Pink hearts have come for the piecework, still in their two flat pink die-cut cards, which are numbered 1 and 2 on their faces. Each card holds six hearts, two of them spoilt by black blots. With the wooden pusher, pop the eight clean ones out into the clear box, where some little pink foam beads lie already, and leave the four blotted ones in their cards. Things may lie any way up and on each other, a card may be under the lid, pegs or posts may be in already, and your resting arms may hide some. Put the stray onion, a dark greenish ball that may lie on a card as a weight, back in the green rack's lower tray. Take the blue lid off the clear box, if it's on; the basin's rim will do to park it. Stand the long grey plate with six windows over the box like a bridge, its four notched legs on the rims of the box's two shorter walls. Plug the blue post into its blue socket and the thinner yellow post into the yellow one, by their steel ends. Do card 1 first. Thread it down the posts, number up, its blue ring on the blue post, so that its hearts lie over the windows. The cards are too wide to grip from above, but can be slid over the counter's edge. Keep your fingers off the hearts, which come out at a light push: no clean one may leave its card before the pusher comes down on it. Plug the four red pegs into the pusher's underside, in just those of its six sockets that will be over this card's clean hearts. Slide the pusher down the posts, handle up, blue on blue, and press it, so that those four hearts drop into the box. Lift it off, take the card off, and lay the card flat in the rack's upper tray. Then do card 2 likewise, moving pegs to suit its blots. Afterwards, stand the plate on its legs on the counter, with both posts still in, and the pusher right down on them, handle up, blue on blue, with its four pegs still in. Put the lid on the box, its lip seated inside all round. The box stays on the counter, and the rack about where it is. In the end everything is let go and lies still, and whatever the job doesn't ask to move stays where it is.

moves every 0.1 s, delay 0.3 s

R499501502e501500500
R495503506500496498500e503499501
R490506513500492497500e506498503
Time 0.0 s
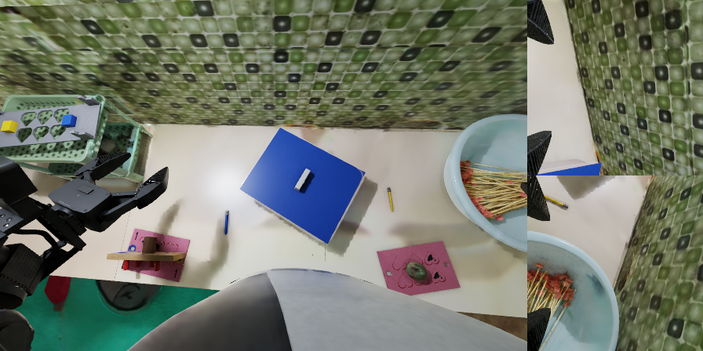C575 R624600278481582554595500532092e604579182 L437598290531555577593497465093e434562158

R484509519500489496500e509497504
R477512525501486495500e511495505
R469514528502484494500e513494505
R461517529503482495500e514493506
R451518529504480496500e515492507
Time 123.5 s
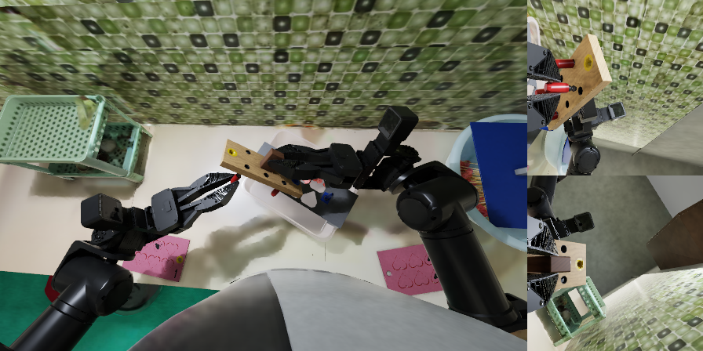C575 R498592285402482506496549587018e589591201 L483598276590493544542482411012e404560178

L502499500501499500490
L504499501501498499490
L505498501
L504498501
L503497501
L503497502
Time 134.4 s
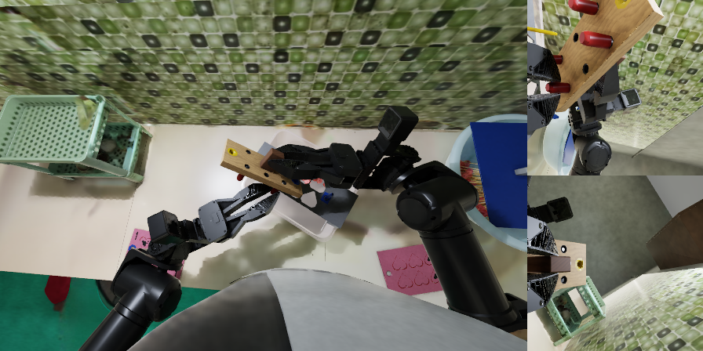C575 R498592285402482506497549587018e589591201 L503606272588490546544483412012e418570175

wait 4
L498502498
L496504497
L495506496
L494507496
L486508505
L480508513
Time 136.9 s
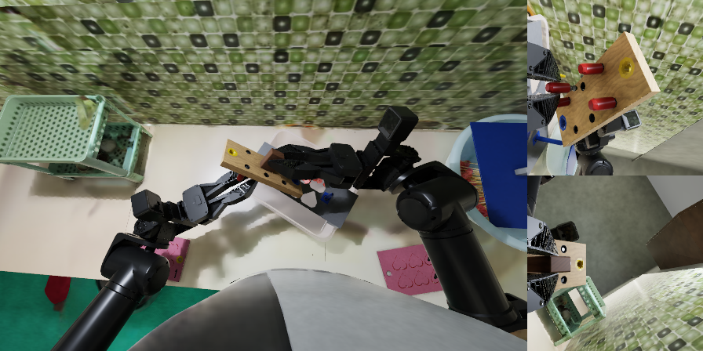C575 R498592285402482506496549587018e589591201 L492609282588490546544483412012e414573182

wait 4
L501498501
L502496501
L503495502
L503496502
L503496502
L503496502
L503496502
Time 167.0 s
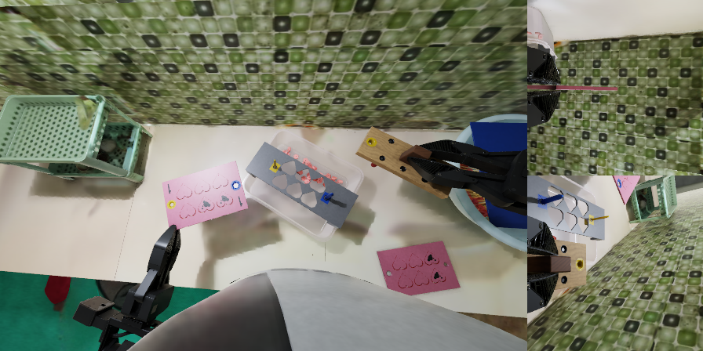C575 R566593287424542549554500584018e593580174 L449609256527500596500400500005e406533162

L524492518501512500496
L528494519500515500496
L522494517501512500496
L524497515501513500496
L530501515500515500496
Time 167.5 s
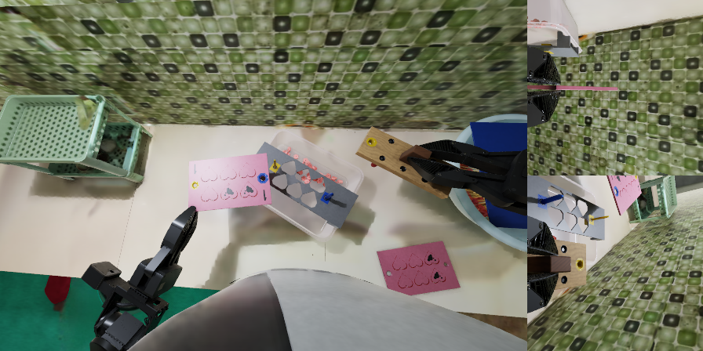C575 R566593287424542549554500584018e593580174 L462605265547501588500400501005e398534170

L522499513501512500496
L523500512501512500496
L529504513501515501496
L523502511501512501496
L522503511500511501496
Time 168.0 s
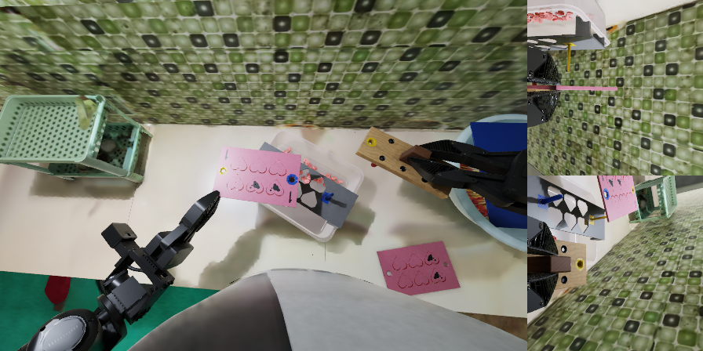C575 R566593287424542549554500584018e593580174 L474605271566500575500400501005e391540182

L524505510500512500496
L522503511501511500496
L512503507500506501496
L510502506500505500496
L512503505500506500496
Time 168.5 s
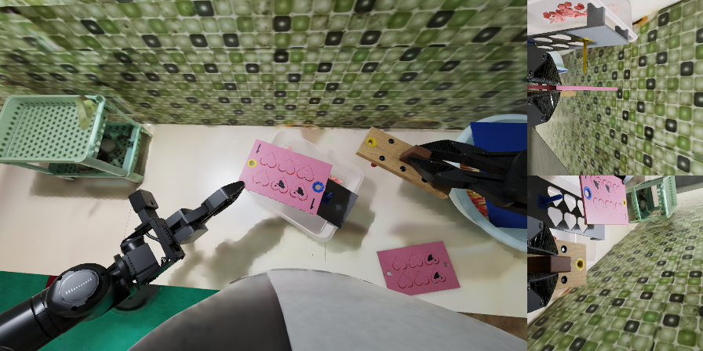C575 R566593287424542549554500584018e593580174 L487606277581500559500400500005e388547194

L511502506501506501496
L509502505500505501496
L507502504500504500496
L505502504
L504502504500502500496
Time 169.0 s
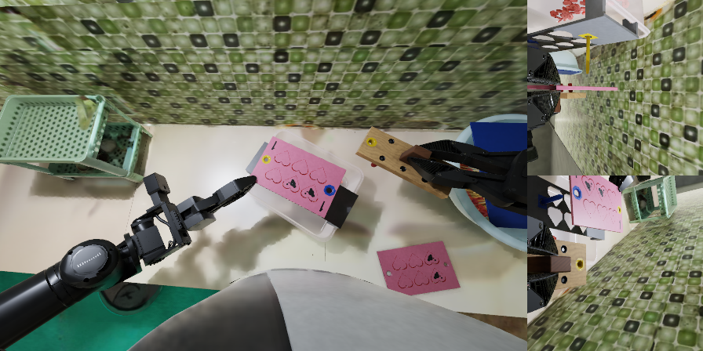C575 R566593287424542549554500584018e593580174 L492606279586500551500400500005e388552200

L504502502500503500496
L504502503
L504503503500502501496
L503502501
L501501501
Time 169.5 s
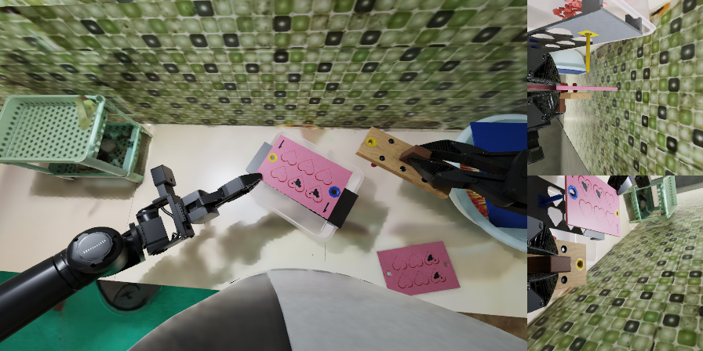C575 R566593287424542549554500584018e593580174 L495607281588499547499400499005e388554203

hold
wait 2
L500503501
L500505501
L499507500
L499507500
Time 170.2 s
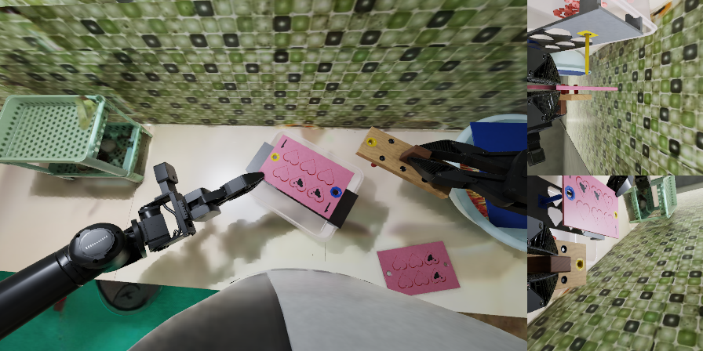C575 R566593287424542549554500584018e593580174 L496607281589500546500400499005e389555204

L500506500
L500506501
L500506500
L500506500
L500506500
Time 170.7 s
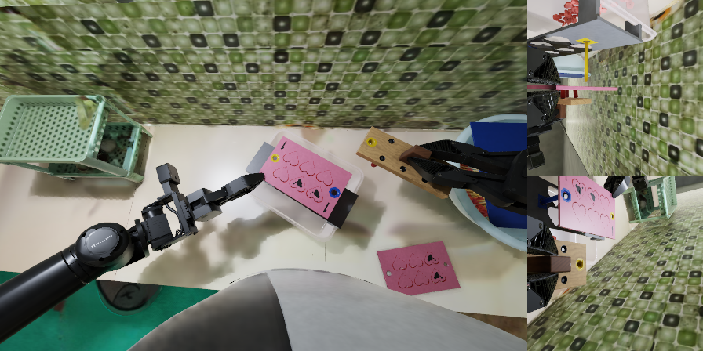C575 R566593287424542549554500584018e593580174 L496610281589500546500400500005e390557204

L499506501500501500496
L499506501
L500505501
L500506500
L500506500
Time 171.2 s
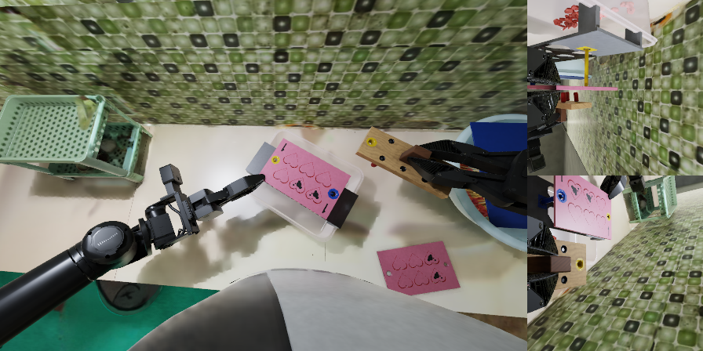C575 R566593287424542549554500584018e593580174 L496613281589500545500400500005e391559204

L500506500
L500505500
L499506500
L499506500
L500506500
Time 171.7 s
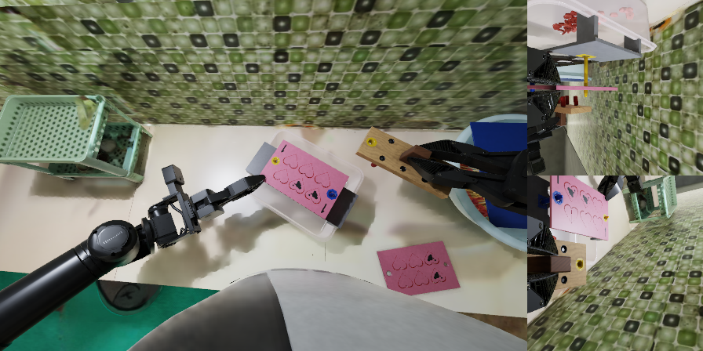C575 R566593287424542549554500584018e593580174 L496615281589500545500400500005e392561204

L500506500
L500506500
L500506500
L500506500
L500506500
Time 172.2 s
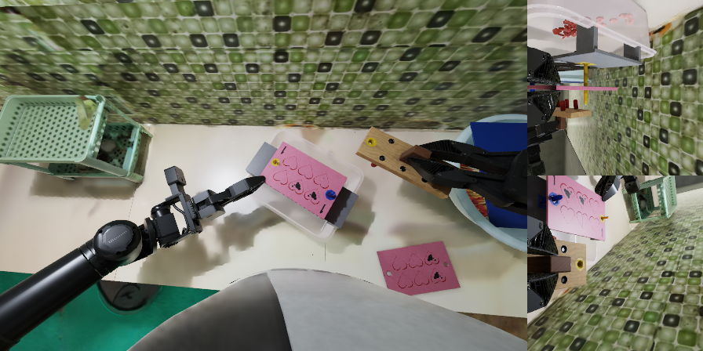C575 R566593287424542549554500584018e593580174 L496618281589500545500400500005e394563204

L500506500
L500506500
L499506499
L499506499
L500506500
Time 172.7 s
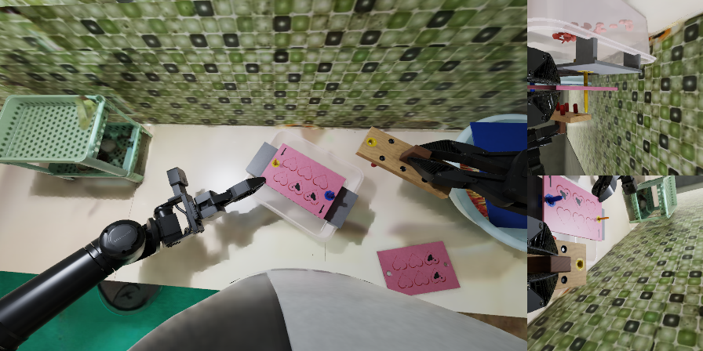C575 R566593287424542549554500584018e593580174 L496621282589500545500400500005e395565204

L500505500
L500503500
hold
hold
hold
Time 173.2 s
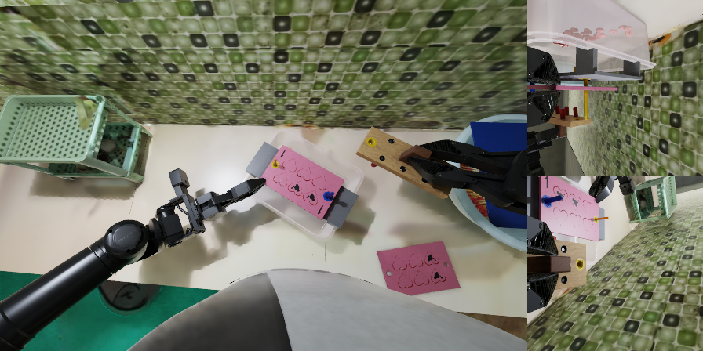C575 R566593287424542549554500584018e593580174 L496623281589500545500400500005e396566204

hold
L500501500499500500514
L500500500499500500505
hold
hold
hold
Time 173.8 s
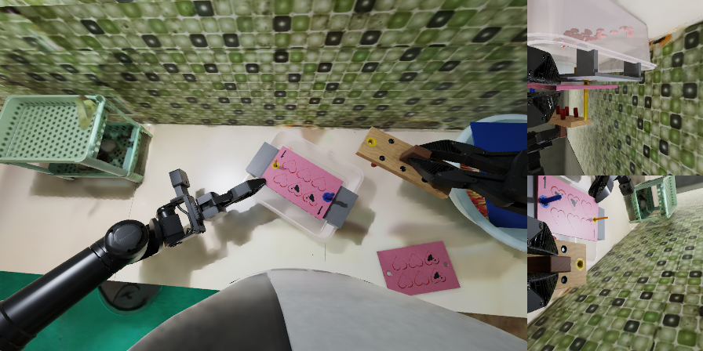C575 R566593287424542549554500584018e593580174 L496623281589500545500400500011e396566204

hold
L494500497
L490500495
L489501496
L491500497
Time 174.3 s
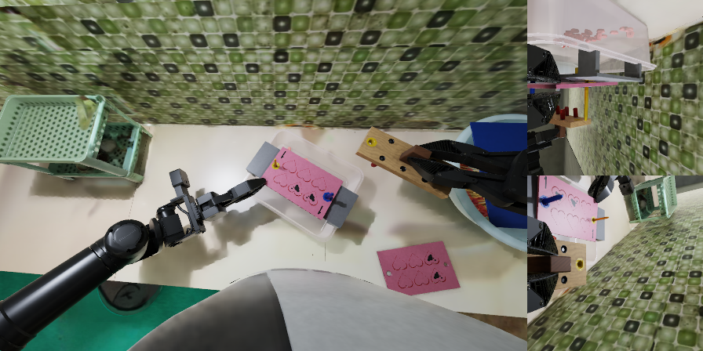C575 R566593287424542549554500584018e593580174 L495623281589500545500400500009e395566204

L492500498
L494501498
L494501498
L494501498
L494501498
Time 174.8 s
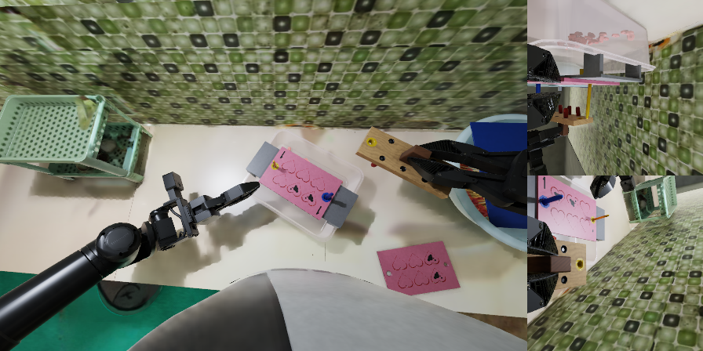C575 R566593287424542549554500584018e593580174 L491623279589500545500400500009e393563204

L495501499
L497501499
L498501500
hold
hold
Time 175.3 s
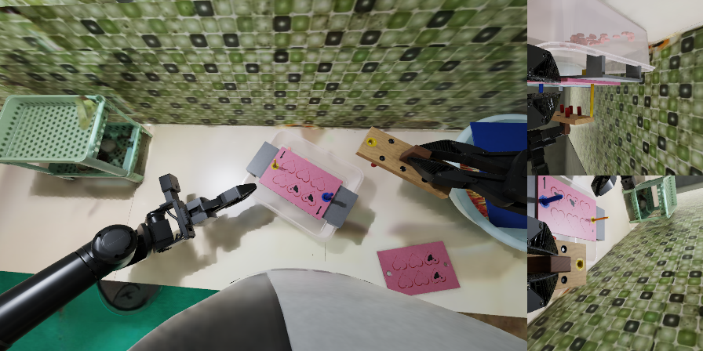C575 R566593287424542549554500584018e594580174 L489623278589500545500400500009e393562204

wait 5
R496500502e501500500
R484503506e503499501
R467505510e506498502
R451507510501498499490e509498502
R439508506e511497502
R433507499e511496502
R431506491e511495501
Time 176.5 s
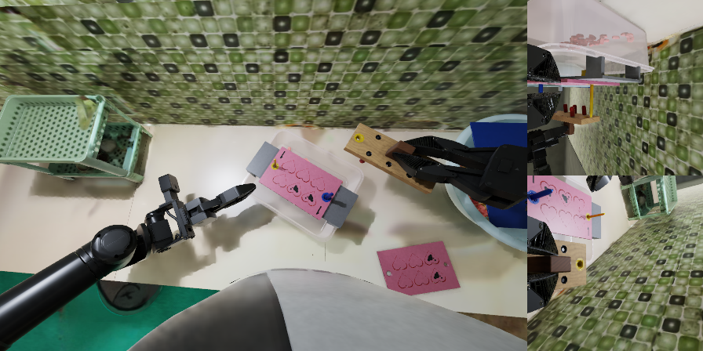C575 R555596291425543551555499583018e596579174 L489623278589500545500400500009e393561204

R434503485e511495501
R441502480499499502490e510494500
R452500478e508494498
R465499479e506495498
R479498486e504497499
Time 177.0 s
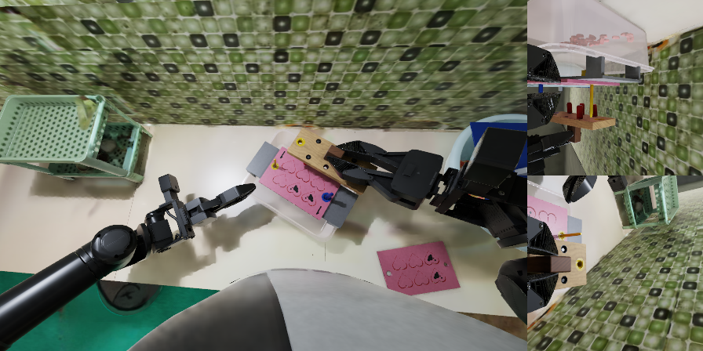C575 R525599288425542551556499583018e600577175 L489623278589500545500400500009e393561204

R491499494e502499500
R497500498
hold
hold
hold
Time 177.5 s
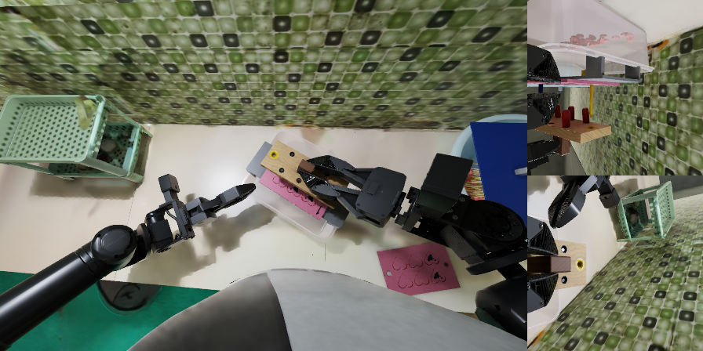C575 R515598282424542550555500584018e602576175 L489623278589500545500400500009e393561204

hold
R500503500
R500507500
R501512500499501500490
R500513500
R500512500
R500511499
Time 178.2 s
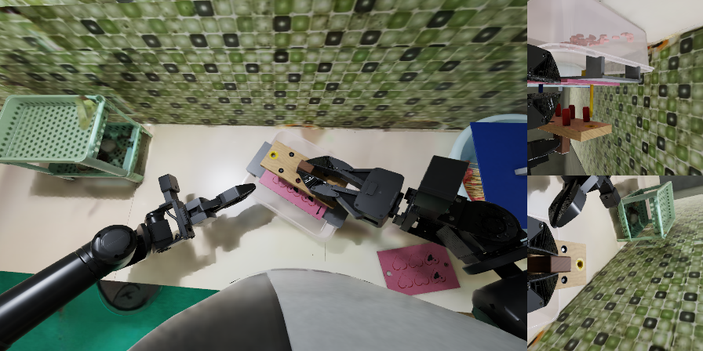C575 R515600283424542550555500584018e603575174 L489623278589500545500400500009e393561204

R500511499
R500512499
R501510500
R501509500
R500508500
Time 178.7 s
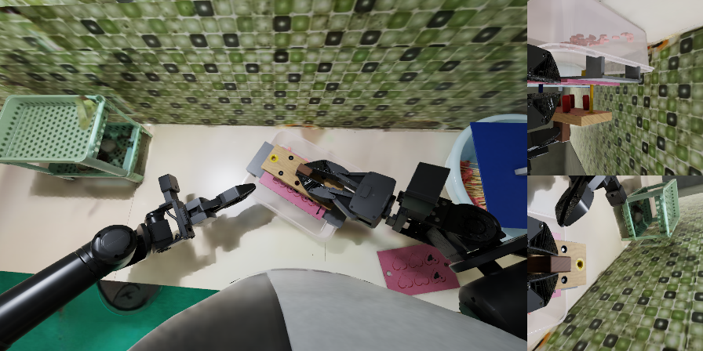C575 R515605282424542550555500583018e602575174 L489623278589500545500400500009e393561204

R500509500
R500508500
R500508500
R500507500
R501508500
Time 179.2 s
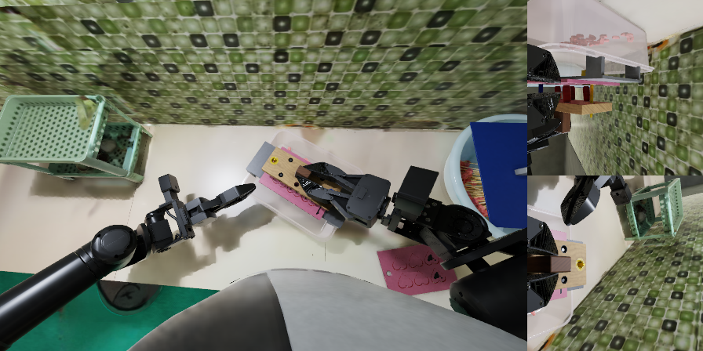C575 R515609282424542550555500583018e602575173 L489623278589500545500400500009e393561204

R502509500
R502510499
R502511499
R503511499
R503511499
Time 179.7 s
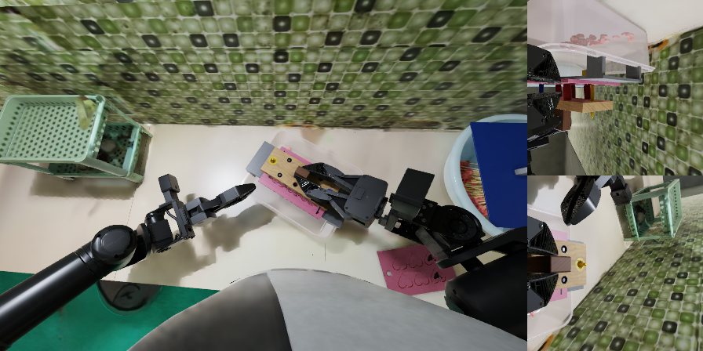C575 R514609283424541550555499584018e602575173 L489623278589500545500400500009e393561204

R501507500
R500504500
R500504500
R500503500
R500504500
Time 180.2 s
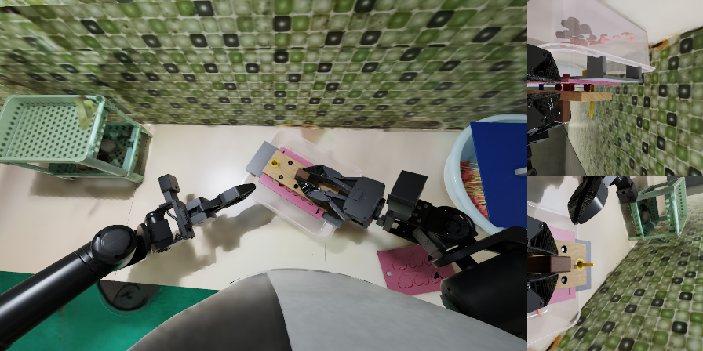C575 R515613282424542550555500583018e602575173 L489623278589500545500400500009e393561204

R500504500
R500504500
R500504501
R500503501
hold
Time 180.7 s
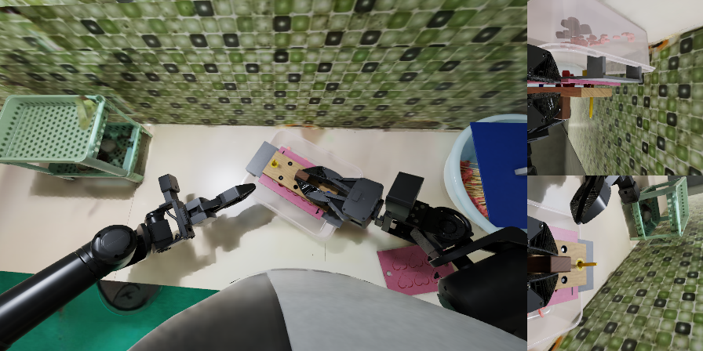C575 R515615282424542550555500583018e602575173 L489623278589500545500400500009e393561204

hold
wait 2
R500486500
R500472500501500501490
R499462501
R501465499
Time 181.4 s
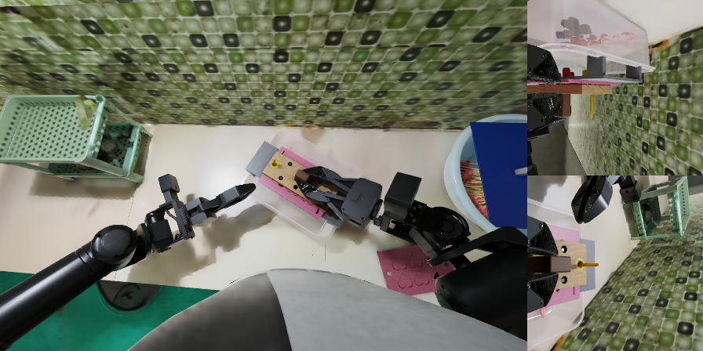C575 R515614282425543550556501583018e602575173 L489623278589500545500400500009e393561204

R500461500
R500458501
R499472502
R499487502
R500499500
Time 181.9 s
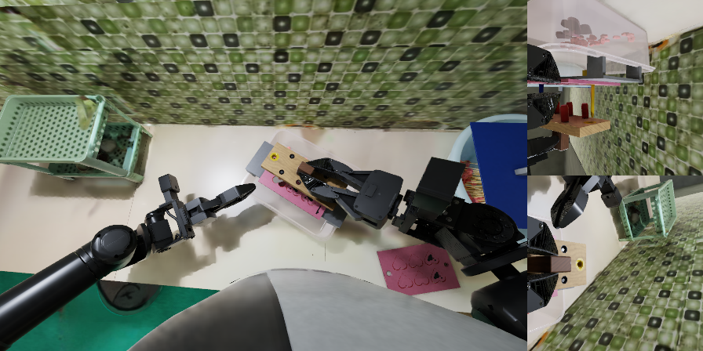C575 R515596282424542550555501583018e602575174 L489623278589500545500400500009e393561204

hold
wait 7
R497500501499500502490e498501501
R489499503497499508490e493506504
R479498508495498515490e487512509
R474493514494498522490e483517514
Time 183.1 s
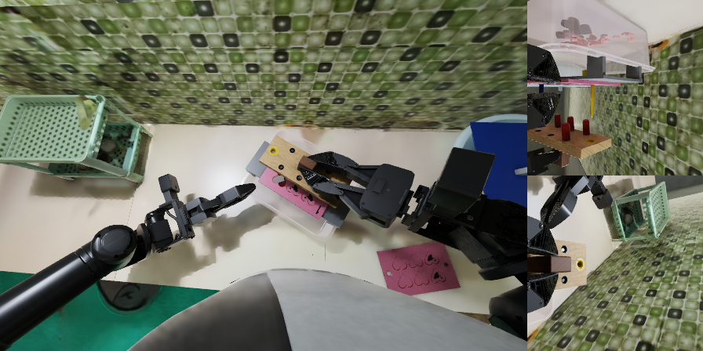C575 R514593282423540550555501584018e601578177 L489623278589500545500400500009e393561204

R473484521494498527490e479519518
R479477527493499530490e477520521
R486472532494501530490e477518522
R494473532495502527490e480515521
R499478527496502522490e484511517
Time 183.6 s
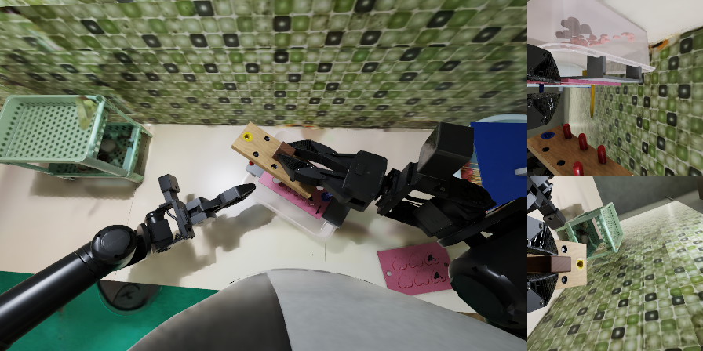C575 R502584290411509544544532584018e593584182 L489623278589500545500400500009e393561204

R501487518497501513490e490507511
R499497507498500505490e496503505
hold
R499502500
hold
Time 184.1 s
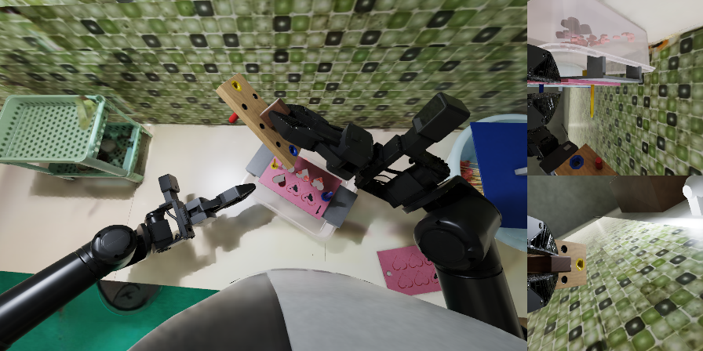C575 R501574301413483547533549580018e586590190 L489623278589500545500400500009e393562204

hold
R500502500
R500502500
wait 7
L498497505504500500500e501501501
L494489519512498501500e502504503
L489476537523496502500e504507505
L485461547533496502500e505510508
L483449549540497502500e506512511
L483441542545498503500e507513513
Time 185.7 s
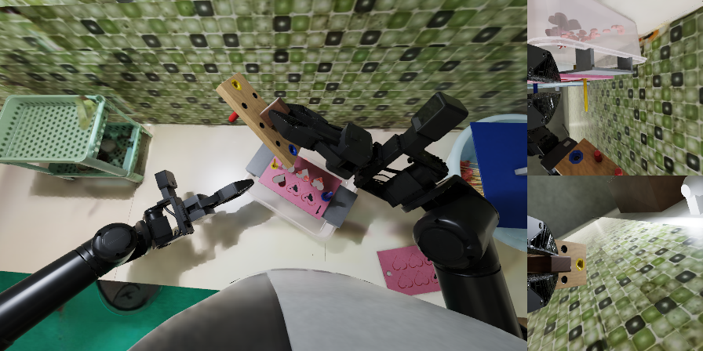C575 R500574301413483547533550580018e586590190 L487619285588494546502402483009e393563205

L486438530547500503500e508513514
L489443515546503504500e508512515
L493452505542504505500e508511514
L495464499536505506500e507509513
L497476496527504505500e505507510
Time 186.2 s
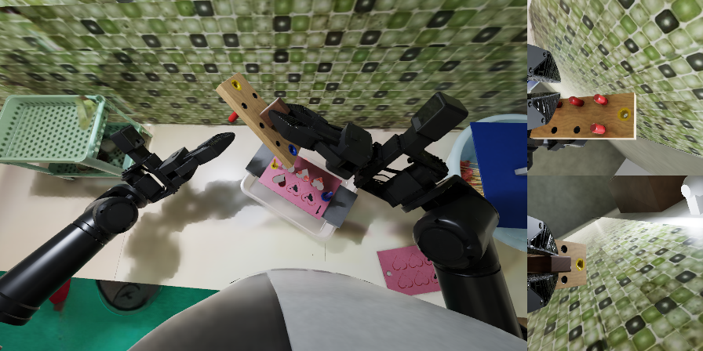C575 R500574301413483547533550580018e586590190 L479590300590467528506445417009e396568210

L498487498516502503500e503504506
L500495499506501501500e502502503
L500498501
hold
hold
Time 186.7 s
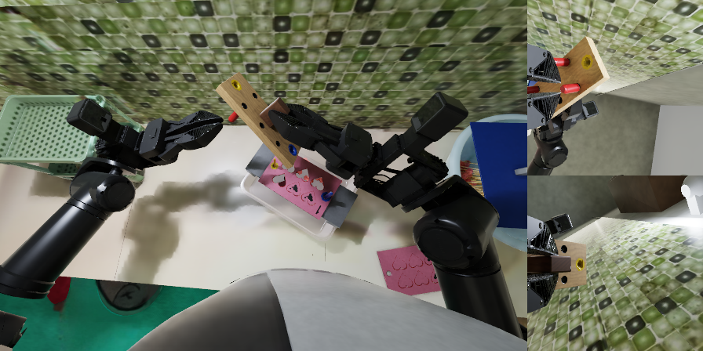C575 R500574301413483547533550580018e586590190 L478580299594466509503483401009e399571215

hold
L503498501500500499519
L507497501499500499519
L511496501499500499515
L512496500500500499506
L510496500
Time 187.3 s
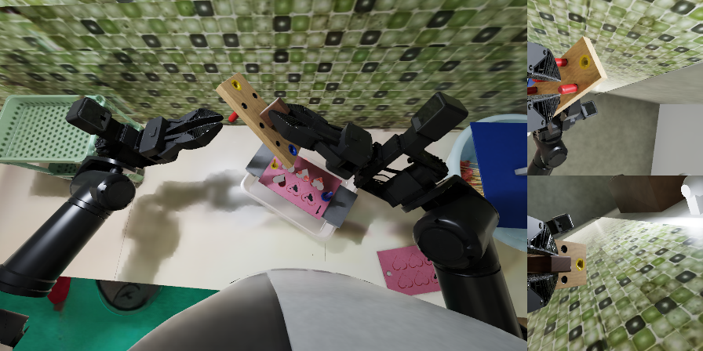C575 R500574301413483547533550580018e586590190 L479579299594466509503483401018e399572215

L509496500
L508497500
L507497500
L506497500
L506497500
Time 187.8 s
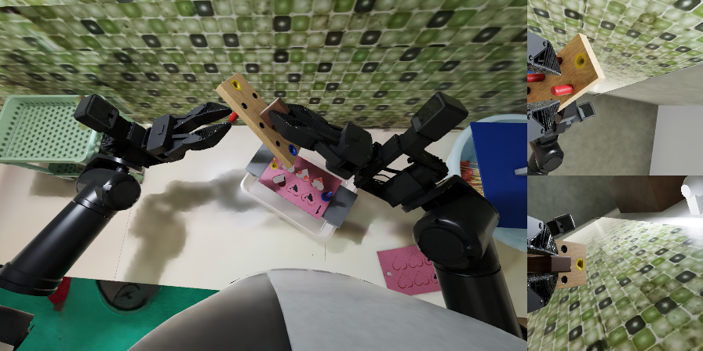C575 R500574301413483547533550580018e586590190 L483578300593465509503483402028e400573215

L506498500
L504499500500500500472
L502499500500500500472
L502499500500500500481
L502499499500500500489
